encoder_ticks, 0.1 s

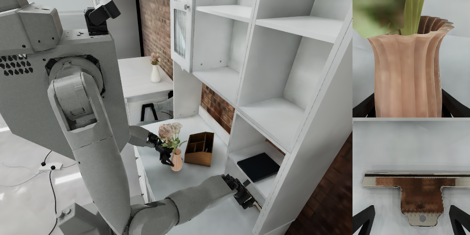R joints -8 -37 27 79 -52 -32 -15, 624 -351 45, 63 1 -77, 1 -100 -1, 89. L joints -16 17 -24 -91 3 -14 41, 376 -38 84, 39 -91 -15, -92 -39 1, 67. Camera 76 -779 940, 31 77 -56, 93 -37 0
1952,1625,2350,2944,1458,1678,1873,89,1869,2237,1777,1016,2080,1890,2512,67

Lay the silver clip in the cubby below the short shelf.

2018,1581,2322,3024,1442,1682,1862,90,1894,2224,1753,1033,2068,1892,2522,60
